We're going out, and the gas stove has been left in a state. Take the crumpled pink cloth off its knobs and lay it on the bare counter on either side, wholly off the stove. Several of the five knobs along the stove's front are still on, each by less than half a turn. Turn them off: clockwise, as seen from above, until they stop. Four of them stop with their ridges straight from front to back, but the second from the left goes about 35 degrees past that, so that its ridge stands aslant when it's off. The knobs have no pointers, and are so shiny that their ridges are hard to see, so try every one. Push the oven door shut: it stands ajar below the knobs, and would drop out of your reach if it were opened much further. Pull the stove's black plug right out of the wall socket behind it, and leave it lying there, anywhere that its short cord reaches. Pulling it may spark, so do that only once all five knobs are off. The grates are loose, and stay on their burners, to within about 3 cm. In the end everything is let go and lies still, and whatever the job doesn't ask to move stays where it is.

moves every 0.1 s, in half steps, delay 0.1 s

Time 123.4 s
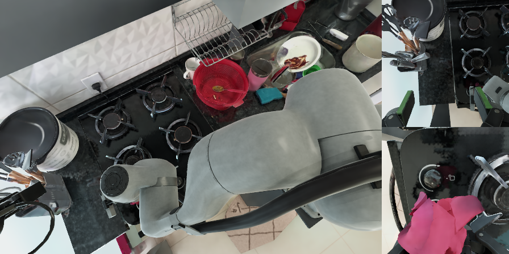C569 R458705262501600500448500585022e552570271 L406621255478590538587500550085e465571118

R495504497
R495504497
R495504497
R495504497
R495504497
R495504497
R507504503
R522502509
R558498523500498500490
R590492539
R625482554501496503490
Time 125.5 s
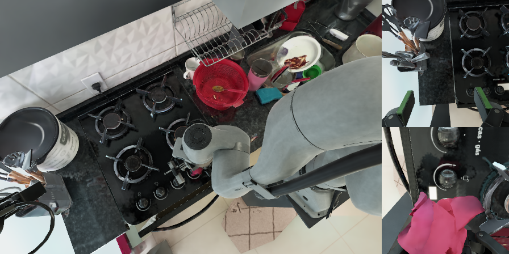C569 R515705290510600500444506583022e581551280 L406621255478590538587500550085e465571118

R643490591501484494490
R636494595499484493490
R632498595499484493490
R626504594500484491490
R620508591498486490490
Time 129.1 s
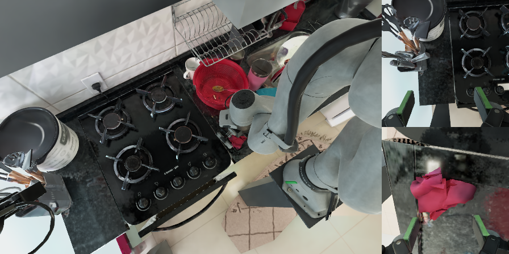C569 R559723326523597501435514575079e577555297 L406621255478590538587500550085e465571118

hold
hold
hold
hold
hold
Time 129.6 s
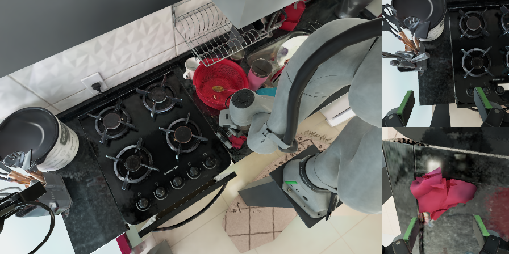C569 R559723326523597500436515576080e577555297 L406621255478590538587500550085e465571118

hold
hold
hold
hold
hold
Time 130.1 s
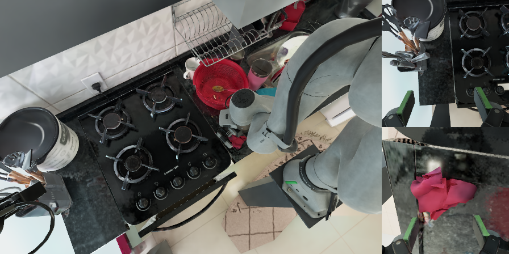C569 R559723326523597500436515575080e578555297 L406621255478590538587500550085e465571118

R499486497
R497472496
R490444493
R484420488502502501500
R462412468504506506500
R443412448504512511500
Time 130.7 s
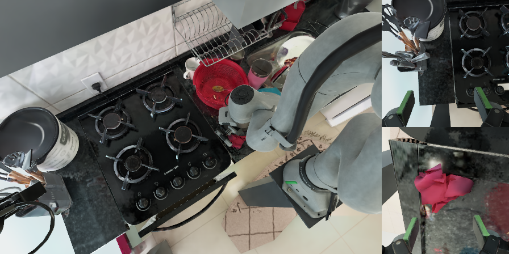C569 R558717326524597500436516575080e583552294 L406621255478590538587500550085e465571118

R417436415505524518494
R401460392504534520494
R389482375503540521492
R384498373505542522500
R385506384506542520494
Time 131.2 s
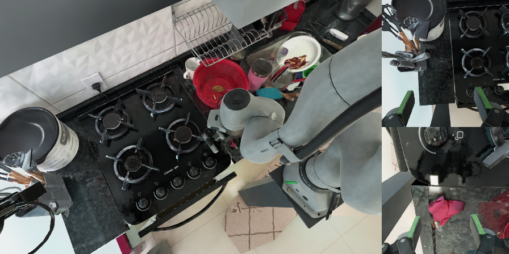C569 R541706312513599498447508584071e593548286 L406621255478590538587500550085e465571118

R387510399507540521500
R408514424506534516500
R427518445505528513500
R452520470503520508500
R471520486502514505500
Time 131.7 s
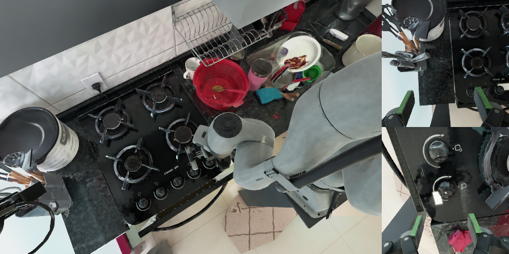C569 R524705295502600499462501593066e590548281 L406621255478590538587500550085e465571118

R483518494501510503500
R488516497501508503500
R488514497503506504500
R489514495504506502500
R491514496
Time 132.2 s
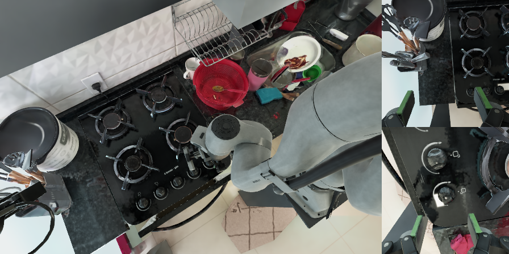C569 R522706294501600499466501594066e587549281 L406621255478590538587500550085e465571118

R495512497
R496506503
R499502506
R501498507
R502496505
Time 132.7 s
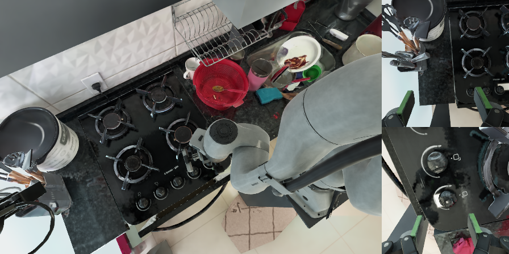C569 R521708293501600500467500595066e584550281 L406621255478590538587500550085e465571118

R502496501
R501496498
R501496498
R501496498
R503496499
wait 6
R504500500
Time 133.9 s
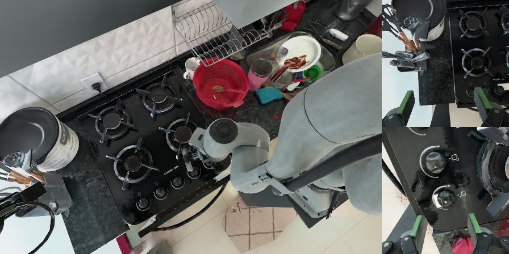C569 R521707294500600501467499594066e585550281 L406621255478590538587500550085e465571118

R504500500
R504500500
R504512500498488499500
R504522500498474499500
R502544501498450499500
R499568502500430500500
R495582502499428502500
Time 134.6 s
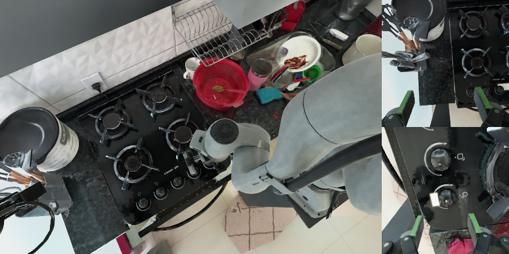C569 R522709294501600501454500589066e583550281 L406621255478590538587500550085e465571118

R495588502498432499500
R494584504498446499500
R487574505498454499500
R480560504497466501500
R479550503497474501500
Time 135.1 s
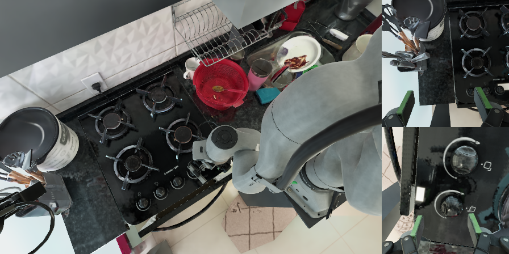C569 R524720294501600501427500568066e572555284 L406621255478590538587500550085e465571118

R479538501498482504500
R481528502498488504500
R484522501498492504500
R486518502499492502500
R486516502499494502500
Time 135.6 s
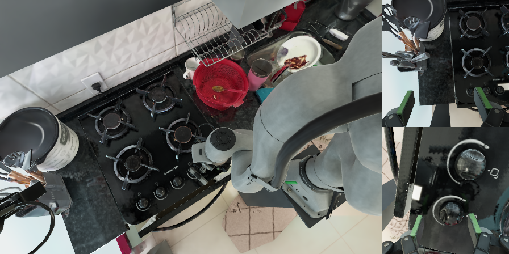C569 R523723294501600501423500563066e568558285 L406621255478590538587500550085e465571118

R486516502497494501500
R488516503
R490514502
R495508502
R498504499
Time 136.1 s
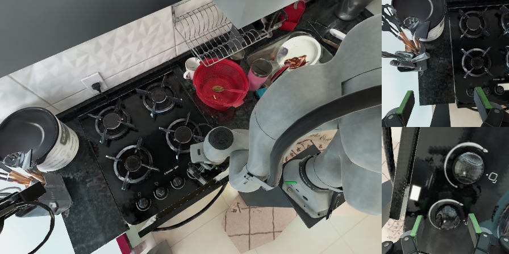C569 R521725294501600500421500561066e566560286 L406621255478590538587500550085e465571118

hold
R501496498
R501494498
R500494500
R502494501
R502494501
R502494501
R501494498
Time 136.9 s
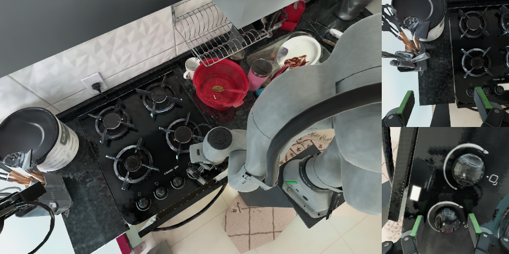C569 R521726294501600500421501561066e565560287 L406621255478590538587500550085e465571118

R501494498
R503496499502500501460
R503496499500500500460
R504498500500500500460
R504498500500500500460
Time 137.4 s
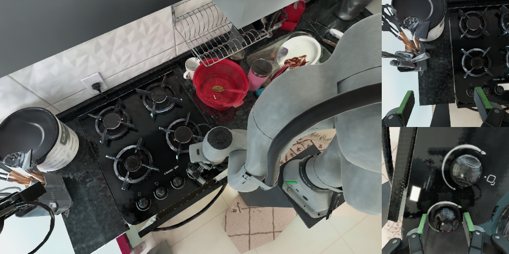C569 R520725294500600500421500561047e565560287 L406621255478590538587500550085e465571118

R504500500500534500460
R504500500500568500460
R505500498501608498460
R507500499501632498460
R507500499501648498490
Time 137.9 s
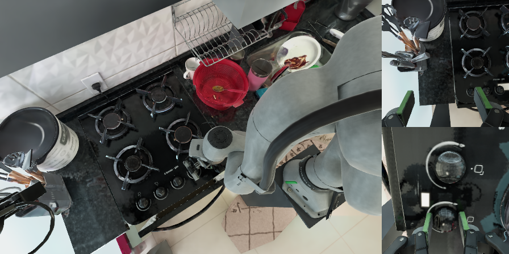C569 R520725294500600500446500584040e565560285 L406621255478590538587500550085e465571118

R507500499501654498490
R508500497501654498490
R508500497501654498490
R506500496499632497490
R507500495499612497490
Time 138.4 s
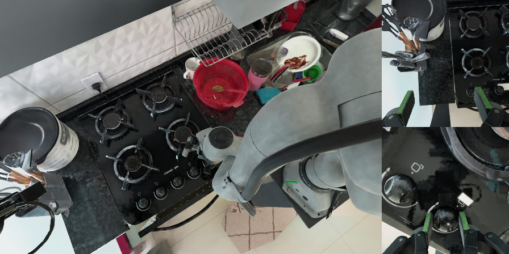C569 R520725295499600500537500593040e563561280 L406621255478590538587500550085e465571118

R507500495497592496490
R507500495497584496490
R505500494497574496490
R505500494497566496490
R505500494497548496490
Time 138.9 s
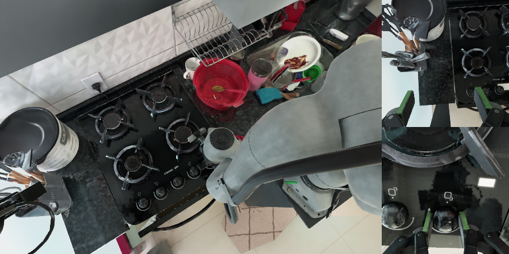C569 R520725295498600501580501561040e563561276 L406621255478590538587500550085e465571118

R504500495495532496490
R504500495495520496525
R504498495495516496525
R504490495497512496525
R502480496497504496517
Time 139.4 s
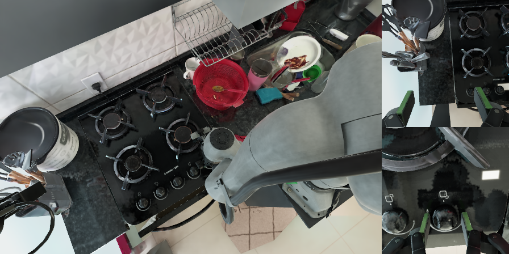C569 R521725295499600501587501549052e563561274 L406621255478590538587500550085e465571118

R501462494497492496508
R501446494499484497500
R488446483499476497500
R477450473499472497500
R457470459497468496500
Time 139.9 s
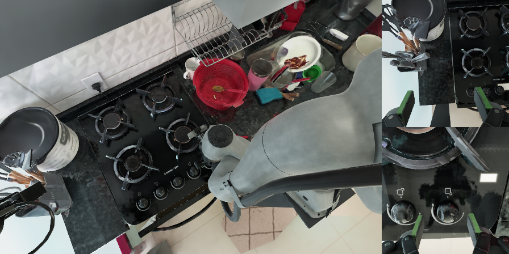C569 R518718294499600501582500557065e569557272 L406621255478590538587500550085e465571118

R440486453499466497500
R429502454500464496500
R422514460502462496500
R435532473503460495500
R451550485503460493500
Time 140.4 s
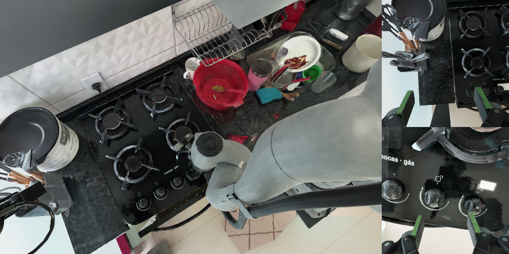C569 R508713284497600498568503574065e571556270 L406621255478590538587500550085e465571118

R471566500503460493500
R482574509503462493500
R486568515504470495500
R485558517504476497500
R485544513504484497500
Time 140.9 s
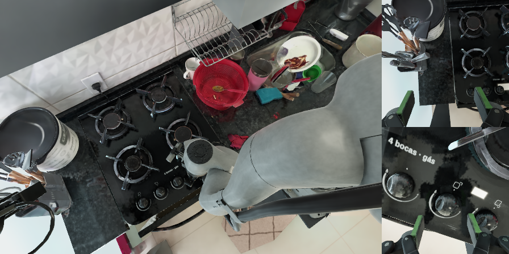C569 R506721282500600498550501587065e564560270 L406621255478590538587500550085e465571118

R484532510503490499500
R482524509503494499500
R485520508
R487518509
R487520509
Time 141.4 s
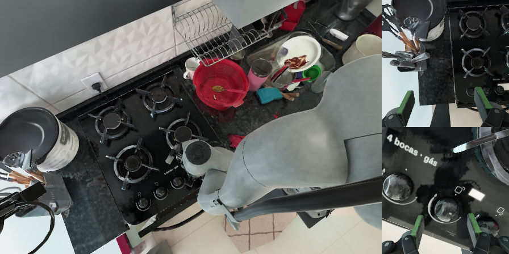C569 R505723282501600499546501589065e561562270 L406621255478590538587500550085e465571118

R489518510
R492516507
R496510505
R497504501
hold
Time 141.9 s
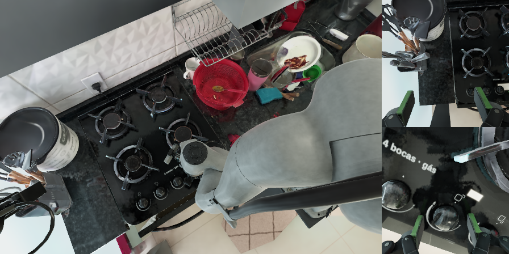C569 R504726283501600500545500589065e559564270 L406621255478590538587500550085e465571118

R501494498
R501494498
R503494499
R503494499
R503494499
R503494499
R503494499
R503494499
R503494499499502502460
R503496499500502500460
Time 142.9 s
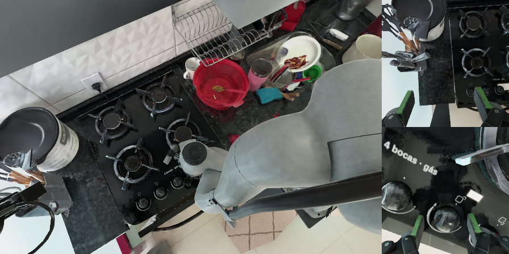C569 R503726283501600500544500590063e558565270 L406621255478590538587500550085e465571118

R504498500500502500460
R505500498500502500460
R506500496500516500460
R500500500500500500460
R500500500500500500460
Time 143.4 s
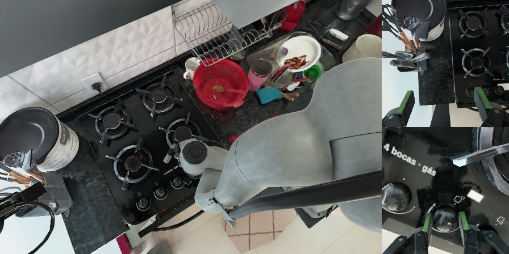C569 R503725284500600500546500589040e559564270 L406621255478590538587500550085e465571118

R500500500500498500460
hold
R501504498
R503506495
R503506495
R503506495
R503506495500514500490
R503506495500528500490
R503506495500542500490
R503506495500550500490
R503506495501538498490
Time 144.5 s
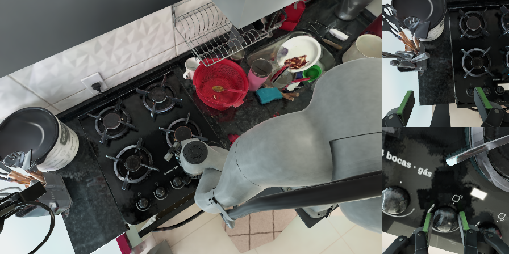C569 R503725284500600500554500584040e559564270 L406621255478590538587500550085e465571118

R503506495501528498490
R503504495501518498525
R503504495499514497525
R503494495499512497525
R502486496499506497518
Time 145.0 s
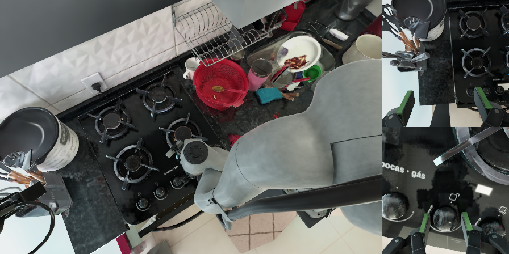C569 R503725284500600500564500577052e559564269 L406621255478590538587500550085e465571118

R502466496499498497508
R502448496499494497500
R488442488499490497500
R477446478499486497500
R457462464499484497500
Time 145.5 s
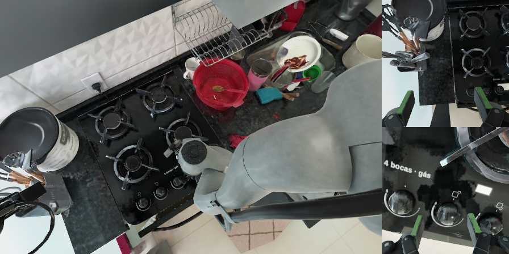C569 R501720283499600500563500578065e562562268 L406621255478590538587500550085e465571118

R439480455499482497500
R427498454500482496500
R419510456502482496500
R432532470503482495500
R448550479503484495500
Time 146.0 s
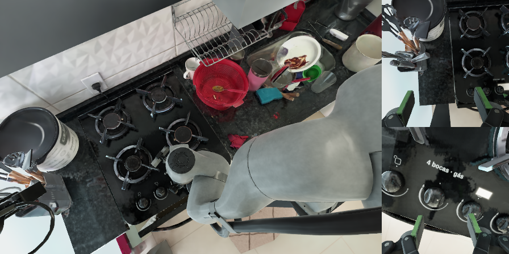C569 R491714274498600499555502584065e564561266 L406621255478590538587500550085e465571118

R469564491503482495500
R480570499503482495500
R483562507502482496500
R481552511501484498500
R480536508500488500500
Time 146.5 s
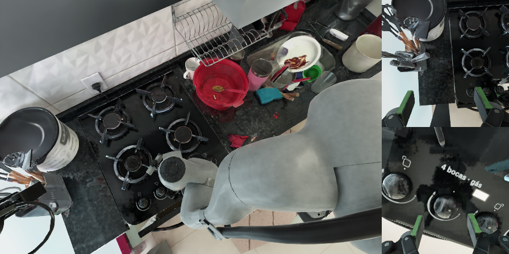C569 R489722272501600500549500587065e557567263 L406621255478590538587500550085e465571118

R481524507500490500500
R482516505499492502500
R482514505499492502500
R484514506499492502500
R486514506500492500500
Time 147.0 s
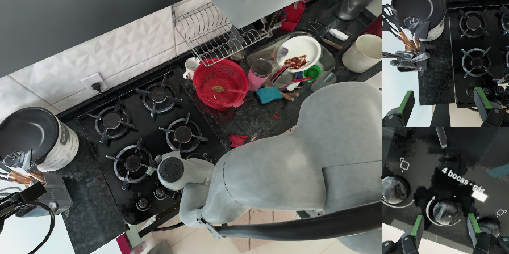C569 R488724272501600500547500588065e555569264 L406621255478590538587500550085e465571118

R487514505
R492512503
R496508500
hold
hold
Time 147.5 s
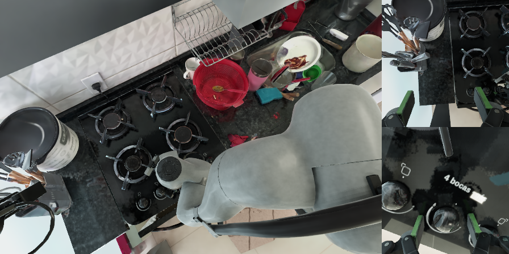C569 R486726273501600500544499590065e553570264 L406621255478590538587500550085e465571118

R501496498
R501496498
R503496499
R503496499
R503496499
R503496499
R503496499
R503496499
R503496499500500500460
R503496499500500500460
R503496499500500500460
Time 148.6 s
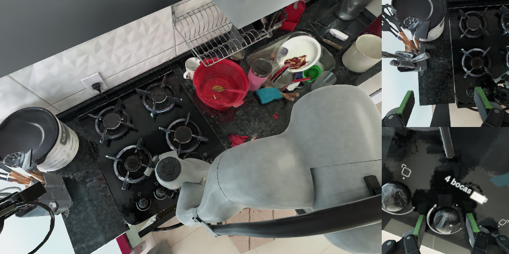C569 R486726273501600500544500590056e553571264 L406621255478590538587500550085e465571118

R506494501500500500460
R507492495500514500460
R500500500500500500460
R500500500500500500460
R500500500500498500460
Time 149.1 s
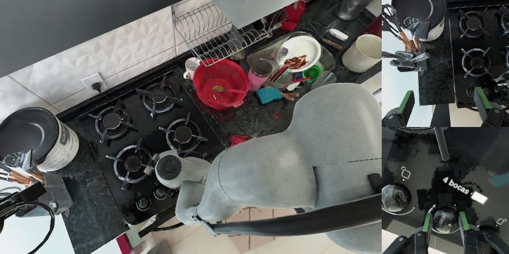C569 R485726273500600500546500589040e554570264 L406621255478590538587500550085e465571118

hold
R504502497
R505504494
R505504494
R505504494
R504504495500514500490
R504504495501528498490
R505504494503542499490
R505504494503548499490
R505504494503540499490
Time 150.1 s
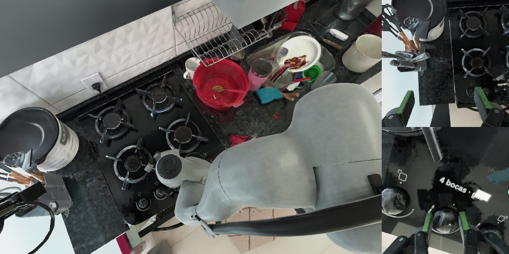C569 R485726273500600499554501584040e554570264 L406621255478590538587500550085e465571118

R505504494503530499490
R505502494503520499525
R505500494503516499525
R505492494503512499525
R504482495503504499517
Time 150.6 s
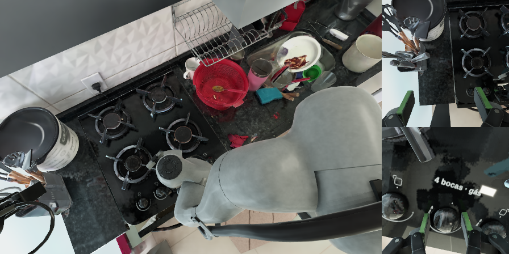C569 R485726273500600499562501578052e554570263 L406621255478590538587500550085e465571118

R502462501503494499508
R503444504503486499500
R491440496502478496500
R484442488502472496500
R463460475503466495500
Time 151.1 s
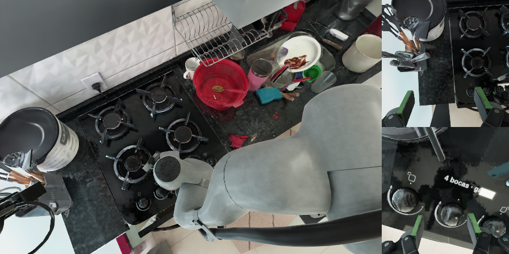C569 R483720271499600499557502582065e556568262 L406621255478590538587500550085e465571118

R443478466503462495500
R431496460504462495500
R424510459504462495500
R439532470504462495500
R452548484504462495500
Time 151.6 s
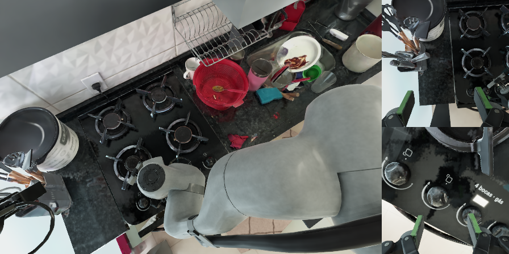C569 R473715263498600498538503593065e556568262 L406621255478590538587500550085e465571118

R472562498505462494500
R482566509504464495500
R487558514504470495500
R487546514505476498500
R486530511504484500500
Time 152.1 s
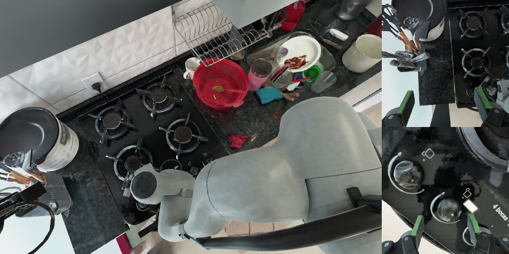C569 R470723261501600498518501598065e550574261 L406621255478590538587500550085e465571118

R487518509504490502500
R488512507504494502500
R489510508
R489510510
R490510511
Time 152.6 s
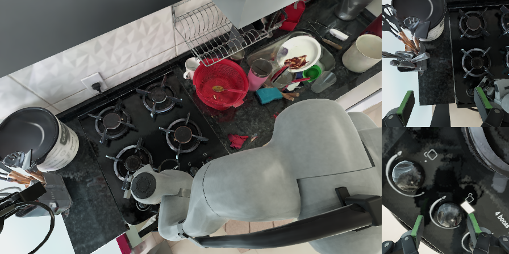C569 R470725261501600499513501599065e549576261 L406621255478590538587500550085e465571118

R491510509
R493508505
R497504501
hold
hold
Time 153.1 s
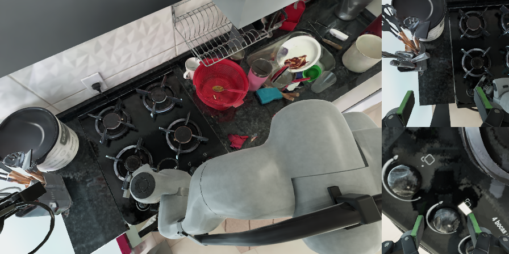C569 R469726262501600500511500599065e548577262 L406621255478590538587500550085e465571118

hold
hold
hold
hold
R502498501500502500460
R502496501500502500460
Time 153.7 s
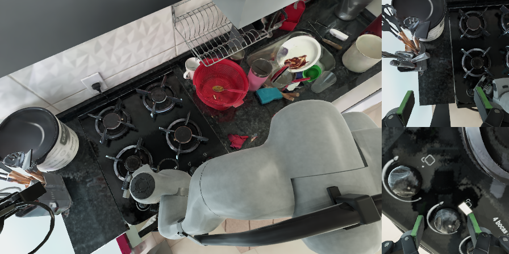C569 R469726262500600500512500599063e548577261 L406621255478590538587500550085e465571118

R502498501500500500460
R504500502501500498460
R508504497499532497460
R506504496499566497460
R507504495499604497460
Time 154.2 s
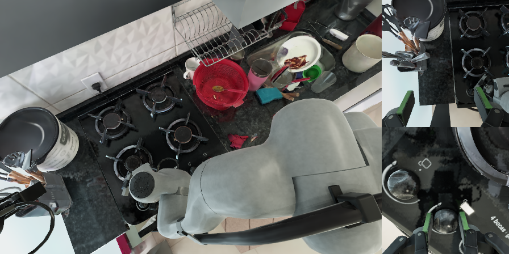C569 R468726262500600500520500598040e548577261 L406621255478590538587500550085e465571118

R507504495499628497460
R507504495499638497490
R505504494499642497490
R506504492499624497490
R504504491499604497490
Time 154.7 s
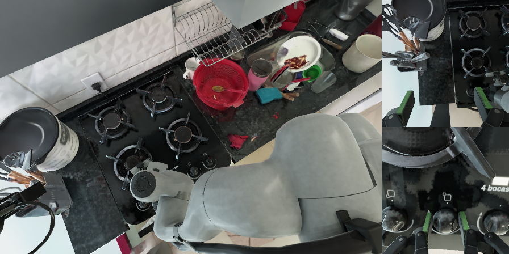C569 R468725263499600501584501554040e549578255 L406621255478590538587500550085e465571118

R504504491497586496490
R503504490497578496490
R503504490497568496490
R503504490497560496490
R503504490497540496490
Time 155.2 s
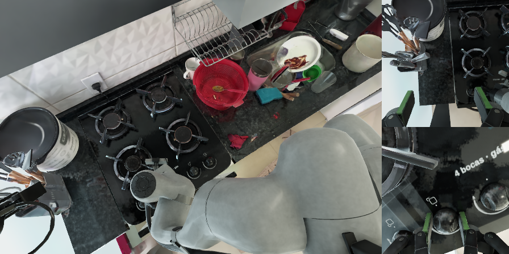C569 R468726263499600501600501504040e550579250 L406621255478590538587500550085e465571118

R502504492497528496490
R502502492497518496525
R502500492497514496525
R502494492497496496525
R501486494497476496517
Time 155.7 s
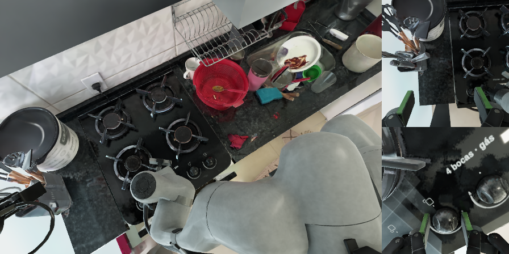C569 R469726263499600501600501492052e551579249 L406621255478590538587500550085e465571118

R500470496497442496508
R501454498497412496500
R498442495497388496500
R496436489494376495500
R485446481495362493500
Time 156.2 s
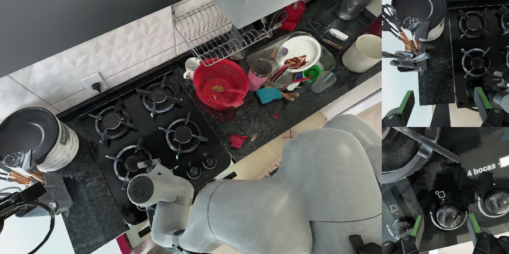C569 R467722262499600503594500534065e551578251 L406621255478590538587500550085e465571118

R475458474495352493500
R458474467495344493500
R448486461496340494500
R441494461496336494500
R436502462498336495500
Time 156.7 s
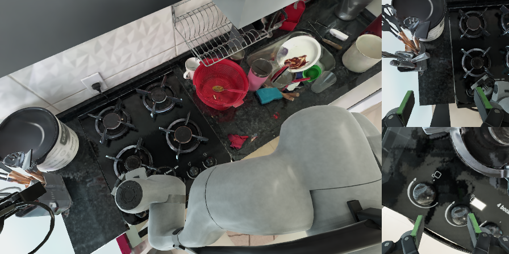C569 R461716256499600502528499596065e550576259 L406621255478590538587500550085e465571118

R443514470499338493500
R452526479501340494500
R468536489501344494500
R479544497500346496500
R488546501498350495500
